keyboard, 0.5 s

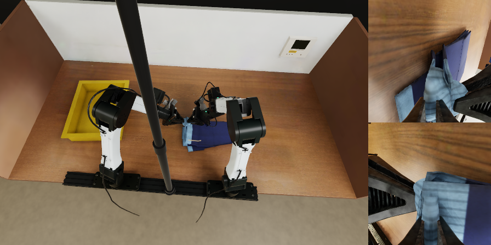R 43 850 507, -71 70 7, 71 71 0, 11. L 4 864 516, 85 53 -6, 53 -85 4, 11. Camera 912, 1 86 51, 100 -2 0

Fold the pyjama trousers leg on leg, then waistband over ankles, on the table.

R> d1 f1 l1 x11 L> a1 f2 s1 j1 x11
